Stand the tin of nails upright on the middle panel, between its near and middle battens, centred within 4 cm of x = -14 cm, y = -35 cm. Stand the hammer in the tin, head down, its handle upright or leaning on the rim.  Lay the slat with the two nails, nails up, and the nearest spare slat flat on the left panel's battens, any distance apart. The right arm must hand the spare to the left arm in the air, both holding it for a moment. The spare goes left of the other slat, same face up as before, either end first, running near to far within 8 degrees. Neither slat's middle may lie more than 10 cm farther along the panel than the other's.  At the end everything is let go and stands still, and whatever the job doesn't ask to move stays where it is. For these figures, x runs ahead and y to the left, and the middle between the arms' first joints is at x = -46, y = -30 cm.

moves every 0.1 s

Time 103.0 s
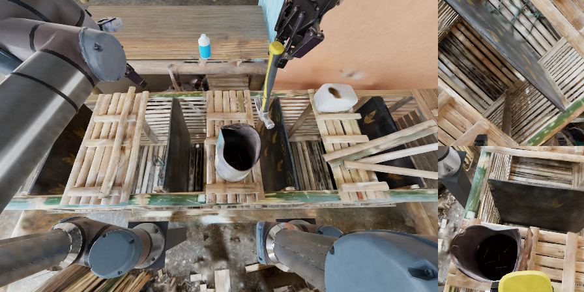C566 R529572335471595489481505598038 L431608357522595522428500569061

R419516427505506496490
R426516427505506497490
R440515434504505498490
R456512449503504499490
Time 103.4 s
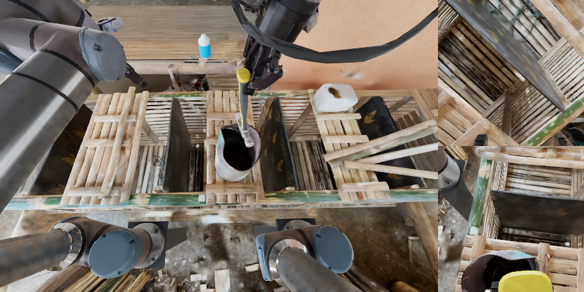C566 R511576318474596494486502599038 L431608357522595522428500569061

R473508466502502500490
R485505480
R492502490
R496501495
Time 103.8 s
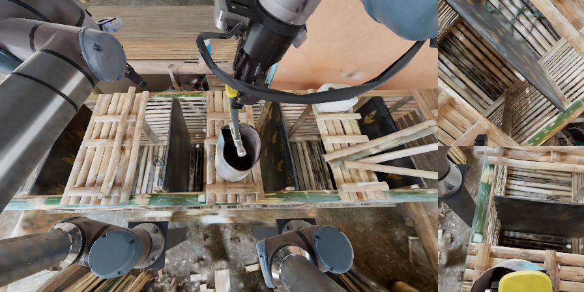C566 R506577311473596496487501599038 L431608357522595522428500569061

R498500498
hold
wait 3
R501506500501500498490
R501512500501500496490
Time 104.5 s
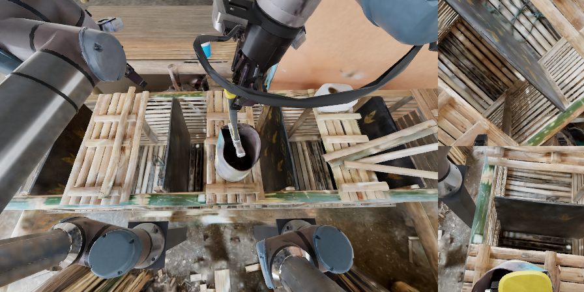C566 R505578311474596496487500599038 L431608357522595522428500569061

R501518500501500495490
R501521499501500494490
R501523499501500494490
R501524499501500494490
